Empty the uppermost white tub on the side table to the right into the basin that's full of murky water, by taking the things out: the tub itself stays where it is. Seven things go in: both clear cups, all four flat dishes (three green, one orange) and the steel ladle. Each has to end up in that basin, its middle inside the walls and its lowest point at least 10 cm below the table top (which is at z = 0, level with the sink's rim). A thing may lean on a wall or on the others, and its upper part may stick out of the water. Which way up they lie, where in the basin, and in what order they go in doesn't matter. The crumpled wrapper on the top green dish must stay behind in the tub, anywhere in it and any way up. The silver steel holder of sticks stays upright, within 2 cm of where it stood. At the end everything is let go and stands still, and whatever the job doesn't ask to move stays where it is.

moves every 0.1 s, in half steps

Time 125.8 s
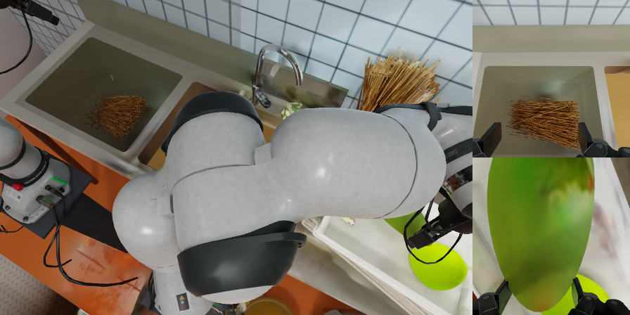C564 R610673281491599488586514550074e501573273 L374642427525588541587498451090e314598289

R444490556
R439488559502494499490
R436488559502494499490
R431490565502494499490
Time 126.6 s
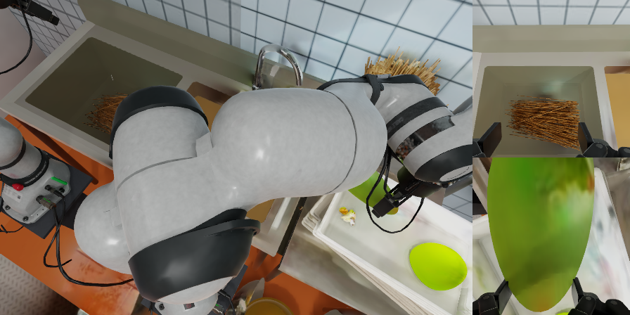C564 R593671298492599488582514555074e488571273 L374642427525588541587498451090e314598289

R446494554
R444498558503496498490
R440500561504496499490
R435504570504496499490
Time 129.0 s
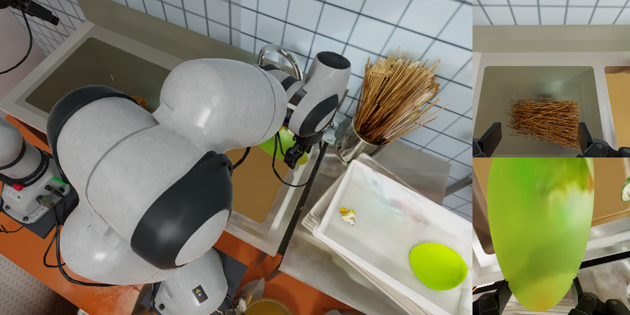C564 R551698342497599488570511571074e480570277 L374642427525588541587498451090e314598289

R476568545
R477572544501496504490
R481578541500494503490
R480586544498494501490
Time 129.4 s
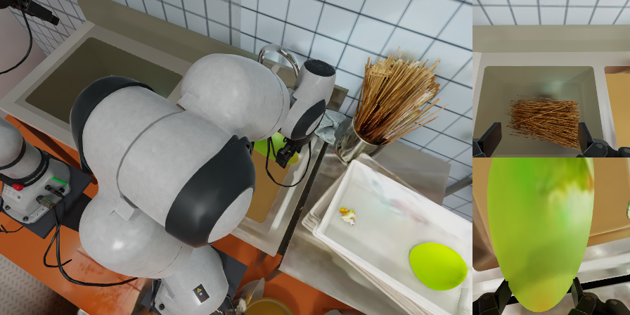C564 R547708347497599489568511572074e486571282 L374642427525588541587498451090e314598289

R484572536
R483578537498494501490
R484582539498494501490
R482590543498494501490
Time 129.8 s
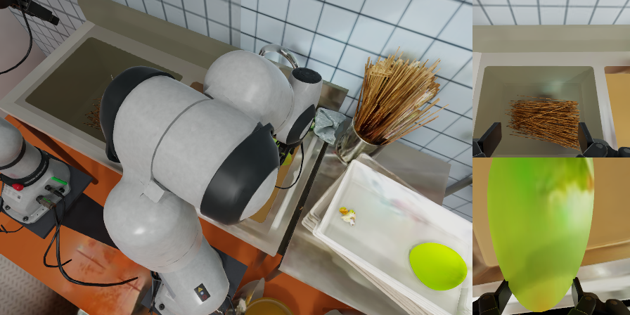C564 R544718351498599488566510574074e492573288 L374642427525588541587498451090e314598289

R484576536
R484582539500494503490
R486584542500494503490
R487592547500494503490
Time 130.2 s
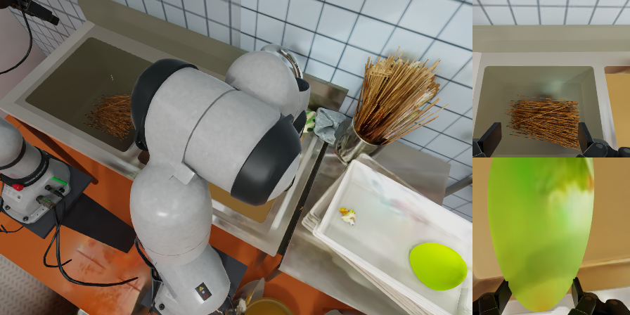C564 R540729354498599488564510576074e499577294 L374642427525588541587498451090e314598289

R491576541
R493584542500496503490
R495588544498494501490
R493598545498494501490
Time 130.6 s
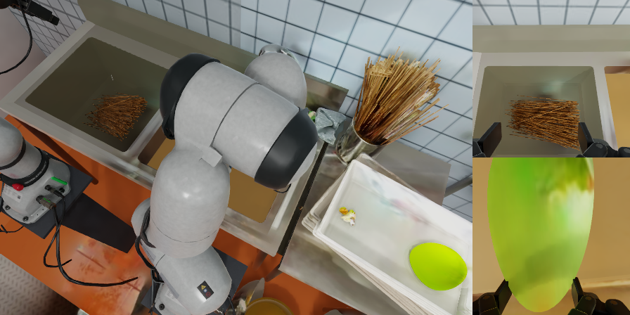C564 R537739358499599488561510578074e506582301 L374642427525588541587498451090e314598289

R494582539
R494588539498496501490
R497592540498494501490
R495602541498494501490
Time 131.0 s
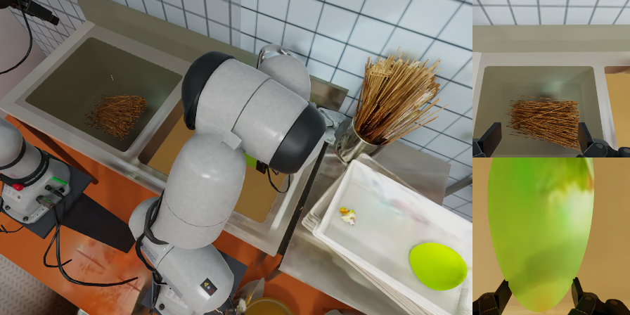C564 R535750361499599488559511580074e511589309 L374642427525588541587498451090e314598289

R496586535
R494592536498496501490
R497596537500494500490
R495606538
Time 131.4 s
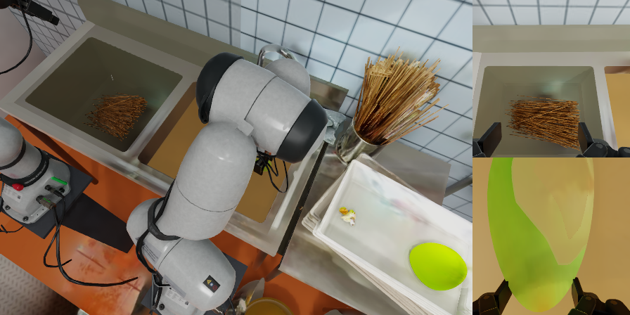C564 R533761365499599487556511582074e515597317 L374642427525588541587498451090e314598289

R496590532
R495596531498496501490
R496600532
R498608534499496498490
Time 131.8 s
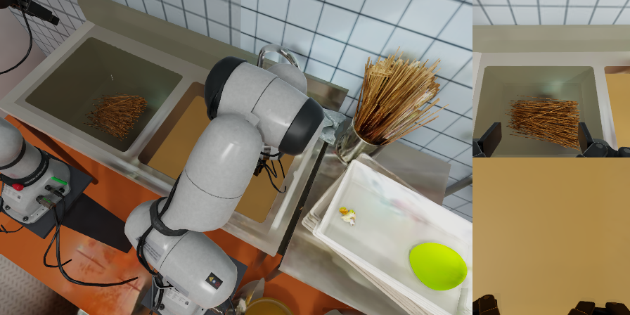C564 R532772368499599487555511583074e517606324 L374642427525588541587498451090e314598289

R498592528
R496596528
R496594528
R497590527
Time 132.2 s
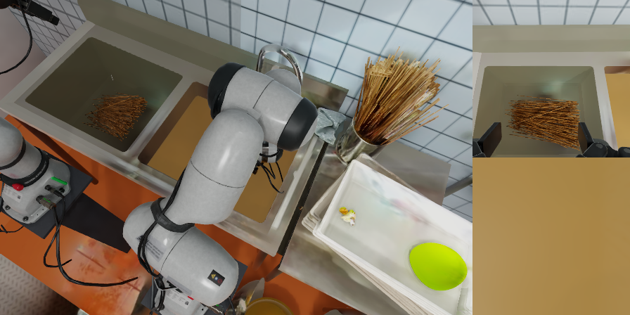C564 R530783371499599487554511584074e517615330 L374642427525588541587498451090e314598289

R499586526
R500574520
R502564516
R501556512
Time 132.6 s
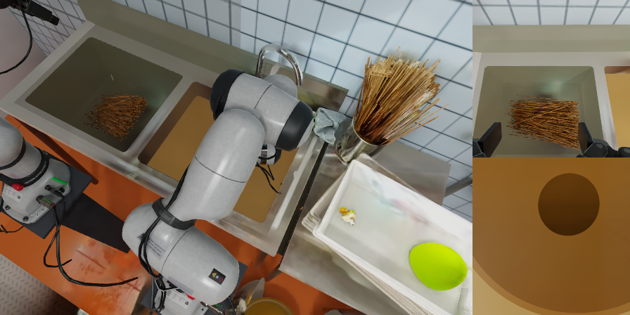C564 R530791372499599487554511584074e518623334 L374642427525588541587498451090e314598289

R501550509
R502546506
R502544506
R502538506
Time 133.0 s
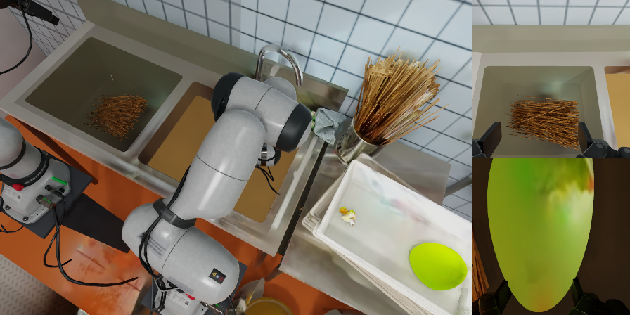C564 R530795373500599487554511584074e518626335 L374642427525588541587498451090e314598289

R499538506
R499540506
R498536504
R498532504
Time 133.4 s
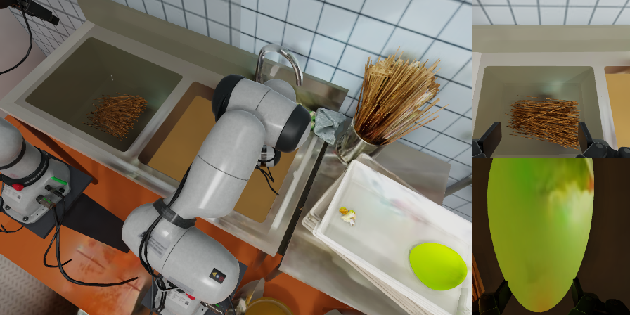C564 R530797373500599487554511584074e518628336 L374642427525588541587498451090e314598289

R500526503500500500516
R500522503500500500516
R500520503500500500516
R500520503500500500511
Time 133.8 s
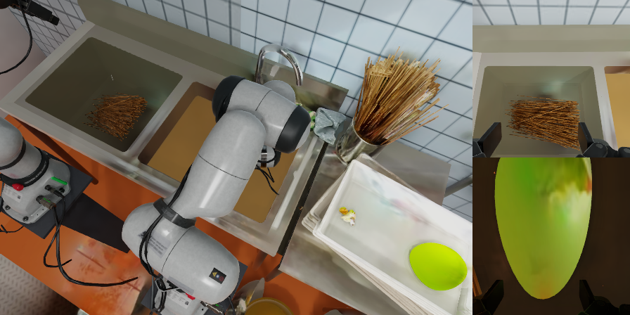C564 R530799373500599487553511584090e518630336 L374642427525588541587498451090e314598289

R498516501
R498510501
R498504501
hold
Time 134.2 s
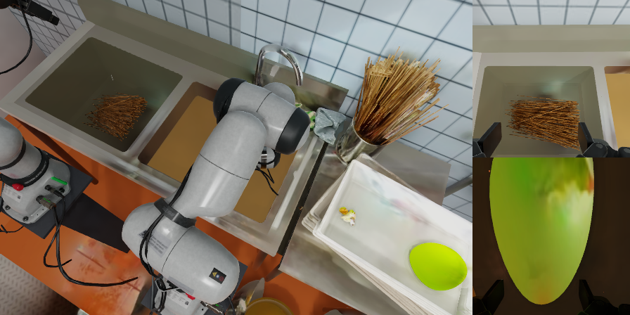C564 R530801373500599487553511584089e519632337 L374642427525588541587498451090e314598289

R500496500
R500494500
R499494498
R499494498
R499494498
R499494498
R499494498
R499494498
R499494498
R499494498
R499496498
R499496498
R499496498
R499496498
R499496498
R498496497
R498498497
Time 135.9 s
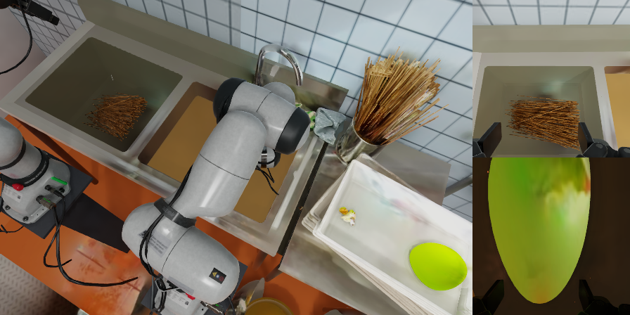C564 R530800374500599487553511584089e519632337 L374642427525588541587498451090e314598289

R498498497
hold
hold
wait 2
R501454502
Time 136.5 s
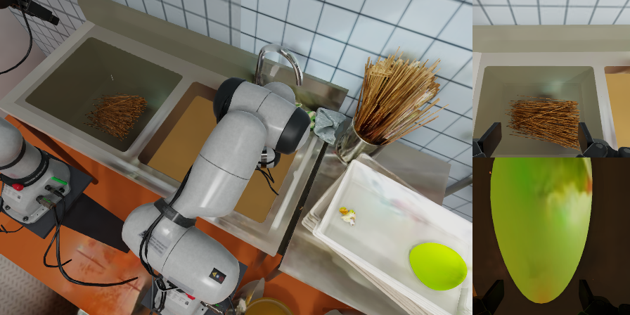C564 R530800374500599487553511584089e519630336 L374642427525588541587498451090e314598289

R501406504
R500364490495512496495
R500338470491522491495
R499330448489530485490
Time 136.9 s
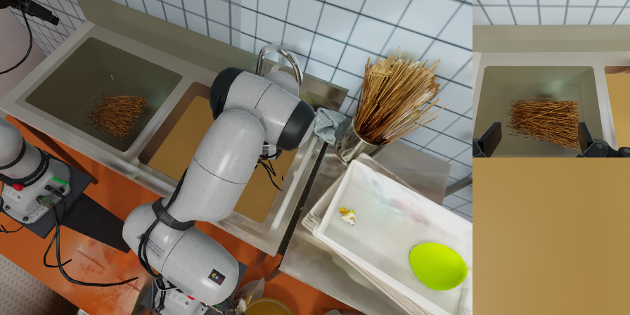C564 R531784374502599486558510581084e517617331 L374642427525588541587498451090e314598289

R494332438488534484494
R493338433488536484489
R497342435490536483494
R506344436491536481489
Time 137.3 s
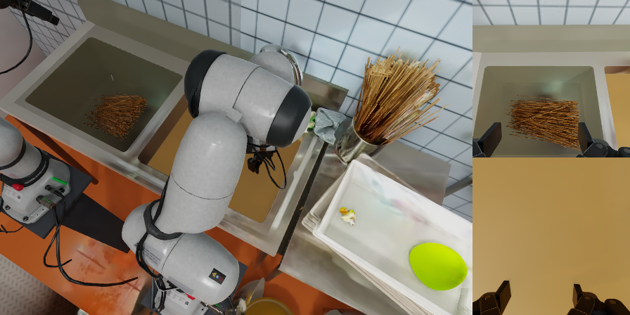C564 R532761364507598480572509569072e508597321 L374642427525588541587498451090e314598289

R511346437493538480495
R517348438493538480490
R519348441496538481495
R522350445497536480489
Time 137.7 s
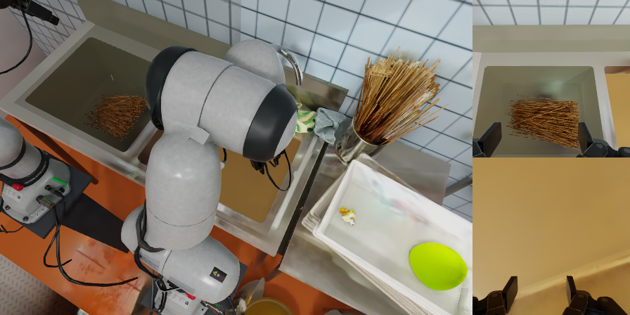C564 R536739354514595473584504555062e499582306 L374642427525588541587498451090e314598289

R524352445499536481494
R527354446500536480489
R530356446500536480495
R531358448502534479490
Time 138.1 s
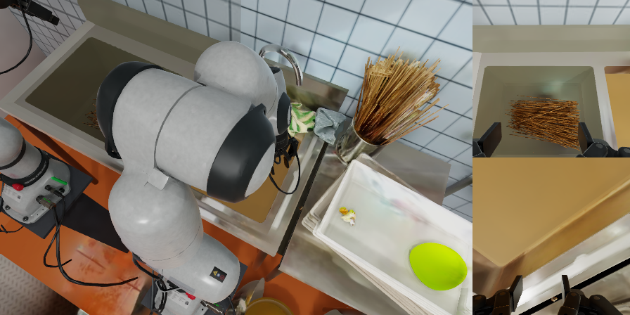C564 R542718343519592467592495539051e489573290 L374642427525588541587498451090e314598289

R534358448502534479495
R539360449504532478489
R547360446504532478494
R558366443504532475489
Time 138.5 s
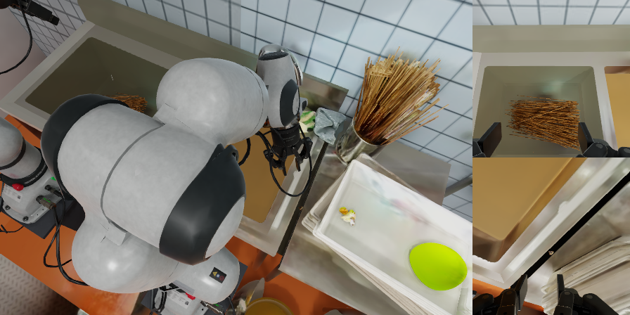C564 R547701334523590462596486525039e481570276 L374642427525588541587498451090e314598289

R565372440506532474494
R574382436506534471488
R583388434506534471493
R582408443506530474489
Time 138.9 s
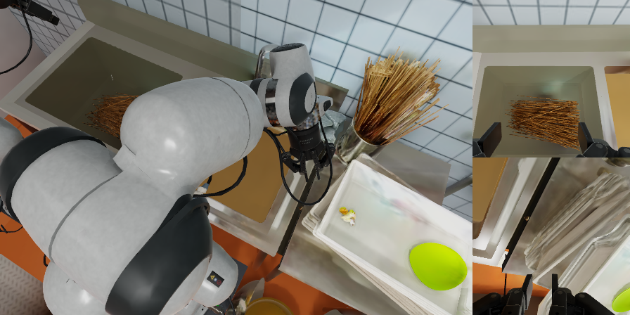C564 R557683321529586457596471507027e474570264 L374642427525588541587498451090e314598289

R579426452505526476495
R576438462505524476500
R557454480504516485500
R561462482504516485500
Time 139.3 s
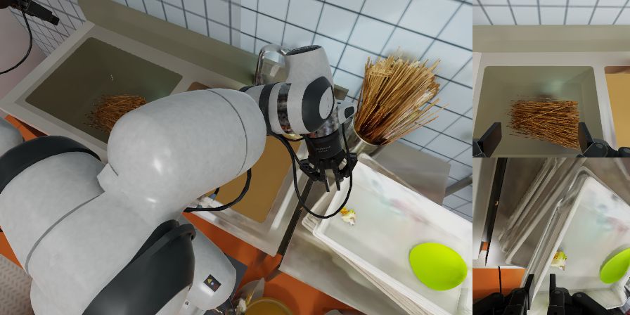C564 R568675310534582454591459494022e470570261 L374642427525588541587498451090e314598289

R569464479504518482500
R580464471505520479500
R569470482507514485500
R575478485507514485500
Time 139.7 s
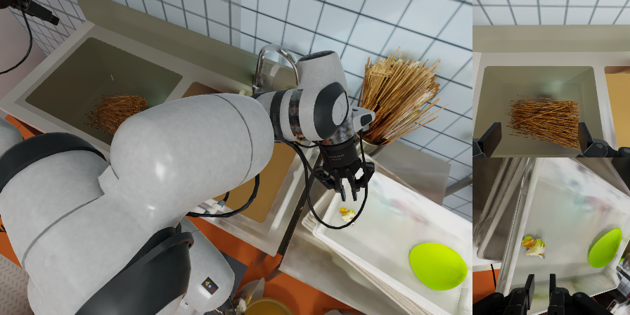C564 R575671302536579450586451485022e470570261 L374642427525588541587498451090e314598289

R583484484507514482500
R596488479507516480500
R582494490507512485500
R587504491505512486500
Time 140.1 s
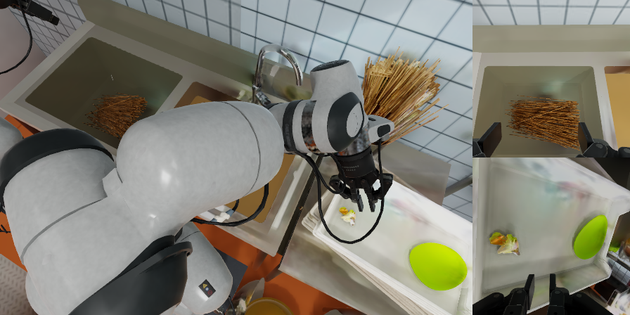C564 R584669294539576448580444478022e471570261 L374642427525588541587498451090e314598289

R595510490505512484500
R608516485504514482500
R594516493505512486500
R597520491505512486500
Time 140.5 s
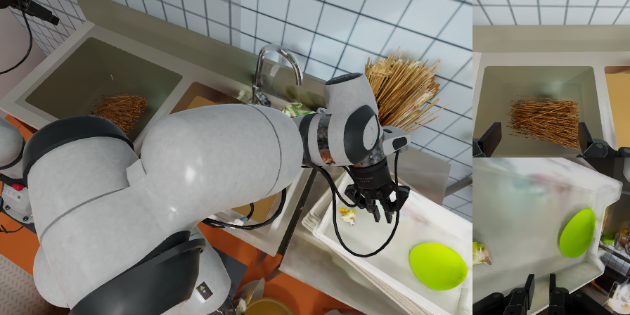C564 R593670288542573446573438472022e475570264 L374642427525588541587498451090e314598289

R603522492505512486500
R608524488505512484500
R596522492505510486500
R591522496503510488500
